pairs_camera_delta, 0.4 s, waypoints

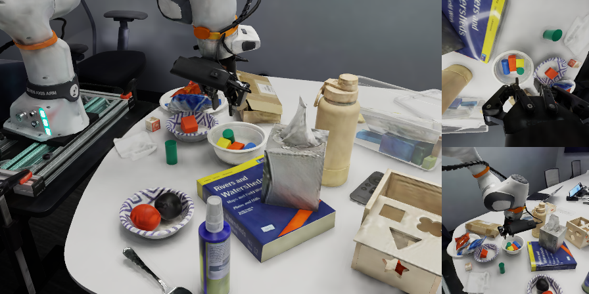R 8 -96 1005, 8 69 72, -84 -35 42, 46. Camera 577, 0 -86 -52

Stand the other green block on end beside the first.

position x=+8 y=+9 z=+0 rotation rx=+0.6 ry=-0.6 rz=+0.1 grip=+1
